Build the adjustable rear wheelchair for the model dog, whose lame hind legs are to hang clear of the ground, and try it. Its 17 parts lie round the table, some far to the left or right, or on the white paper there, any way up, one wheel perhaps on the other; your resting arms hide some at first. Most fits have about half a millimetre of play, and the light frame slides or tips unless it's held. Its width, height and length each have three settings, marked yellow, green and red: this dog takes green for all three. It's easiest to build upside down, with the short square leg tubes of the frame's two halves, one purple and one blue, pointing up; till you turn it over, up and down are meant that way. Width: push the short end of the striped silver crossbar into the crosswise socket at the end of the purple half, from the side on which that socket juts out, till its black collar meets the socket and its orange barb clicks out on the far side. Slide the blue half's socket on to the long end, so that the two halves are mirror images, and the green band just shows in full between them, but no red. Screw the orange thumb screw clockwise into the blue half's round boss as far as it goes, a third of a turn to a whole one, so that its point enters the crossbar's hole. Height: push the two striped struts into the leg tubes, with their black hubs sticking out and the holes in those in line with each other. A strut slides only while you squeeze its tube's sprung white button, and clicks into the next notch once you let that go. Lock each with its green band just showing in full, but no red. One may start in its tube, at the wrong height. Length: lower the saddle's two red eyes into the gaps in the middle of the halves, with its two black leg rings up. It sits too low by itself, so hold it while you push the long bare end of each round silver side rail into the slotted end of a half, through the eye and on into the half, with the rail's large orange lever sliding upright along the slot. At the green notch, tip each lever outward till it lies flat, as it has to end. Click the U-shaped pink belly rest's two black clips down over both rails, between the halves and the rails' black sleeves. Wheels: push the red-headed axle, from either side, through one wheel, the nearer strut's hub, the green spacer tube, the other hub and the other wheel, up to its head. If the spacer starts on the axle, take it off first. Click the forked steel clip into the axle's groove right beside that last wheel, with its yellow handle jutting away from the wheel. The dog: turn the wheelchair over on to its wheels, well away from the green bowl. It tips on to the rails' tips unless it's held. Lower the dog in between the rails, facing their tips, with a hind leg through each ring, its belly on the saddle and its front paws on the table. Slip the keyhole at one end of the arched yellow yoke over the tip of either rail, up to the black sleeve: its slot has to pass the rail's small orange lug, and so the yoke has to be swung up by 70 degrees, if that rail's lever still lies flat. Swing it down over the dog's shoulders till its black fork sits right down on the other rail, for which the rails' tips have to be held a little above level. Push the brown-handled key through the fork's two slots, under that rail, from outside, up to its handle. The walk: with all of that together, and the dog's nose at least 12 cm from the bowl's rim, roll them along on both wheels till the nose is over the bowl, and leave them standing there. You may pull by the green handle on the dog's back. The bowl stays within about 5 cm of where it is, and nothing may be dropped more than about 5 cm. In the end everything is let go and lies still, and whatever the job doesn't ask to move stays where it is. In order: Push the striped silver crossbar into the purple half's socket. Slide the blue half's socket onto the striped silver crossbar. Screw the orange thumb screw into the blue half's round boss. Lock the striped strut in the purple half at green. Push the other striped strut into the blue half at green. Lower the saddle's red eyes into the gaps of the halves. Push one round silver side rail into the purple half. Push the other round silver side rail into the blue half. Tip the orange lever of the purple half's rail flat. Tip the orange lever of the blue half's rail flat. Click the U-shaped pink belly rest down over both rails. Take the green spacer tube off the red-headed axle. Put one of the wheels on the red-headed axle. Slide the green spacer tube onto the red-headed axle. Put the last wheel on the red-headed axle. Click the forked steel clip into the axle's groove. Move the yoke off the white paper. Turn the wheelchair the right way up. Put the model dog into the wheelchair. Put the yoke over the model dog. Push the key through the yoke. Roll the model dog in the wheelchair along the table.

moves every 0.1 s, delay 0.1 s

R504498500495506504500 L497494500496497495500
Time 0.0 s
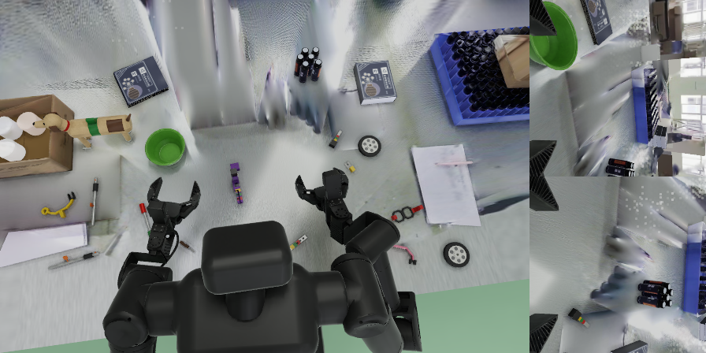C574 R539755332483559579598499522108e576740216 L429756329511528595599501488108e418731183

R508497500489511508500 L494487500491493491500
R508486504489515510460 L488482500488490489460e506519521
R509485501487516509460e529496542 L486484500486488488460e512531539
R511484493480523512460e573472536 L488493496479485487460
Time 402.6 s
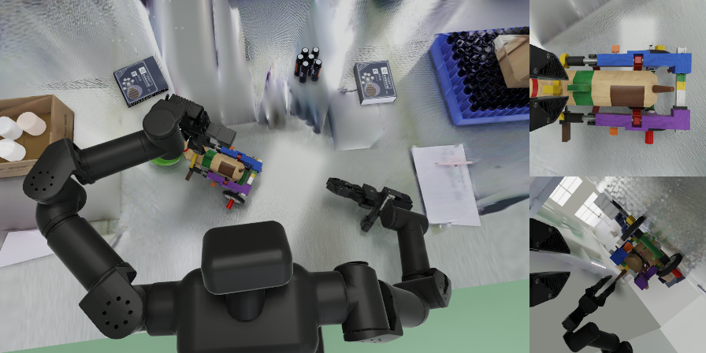C574 R551771324406489532485430430023e596731236 L448750347499600500460500409020e386676292

hold
hold
hold
hold
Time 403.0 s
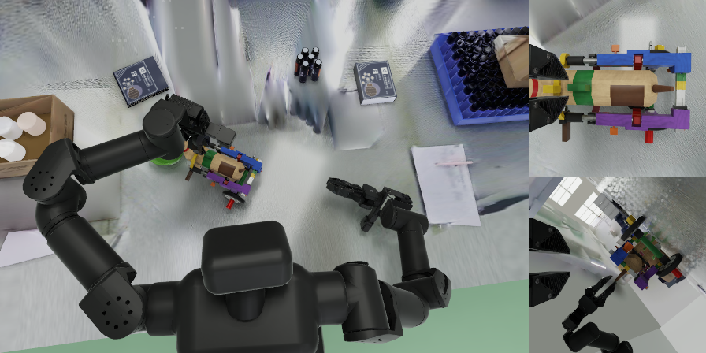C574 R551771324406489532485430430023e596731236 L448750347499600500459500409020e386676292

hold
hold
hold
hold
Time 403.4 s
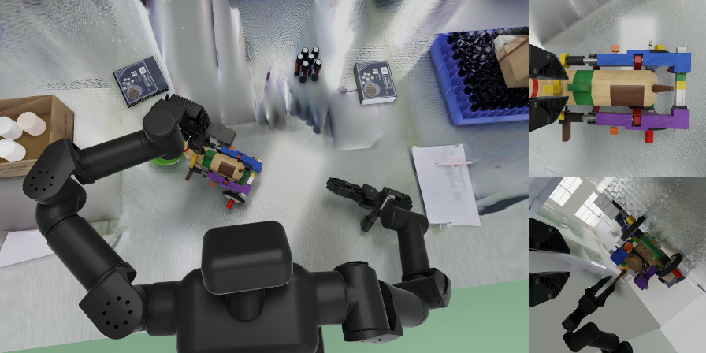C574 R551771324406489532485430430023e596731236 L448750347499600500459500409020e386676292

hold
hold
hold
hold
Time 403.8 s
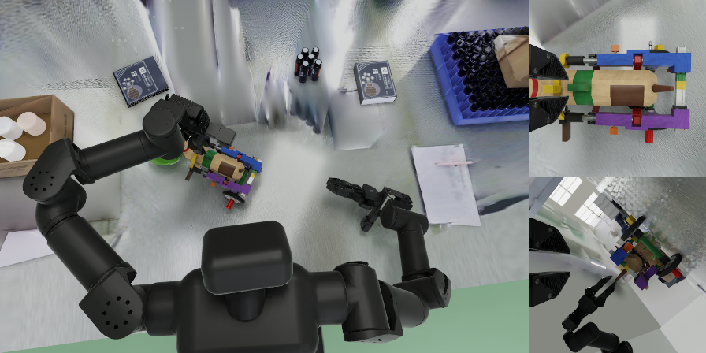C574 R551771324406489532485430430023e596731236 L448750347499600500459500409020e386676292

done
